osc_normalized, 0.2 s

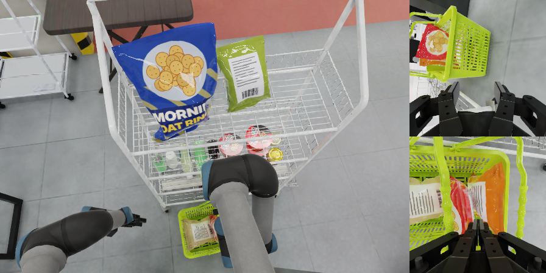R 282 -145 296, 7 -18 -98, 5 -98 18, 1. L 374 301 200, -20 -82 -53, -15 56 -81, 50. Camera 152 1 1651, 42 -7 -91, -15 -99 1

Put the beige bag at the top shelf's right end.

[0.000, 0.073, 0.027, 0.037, 0.005, 0.000, 1.00, 0.000, 0.000, 0.000, 0.000, 0.000, 0.000, -0.18]
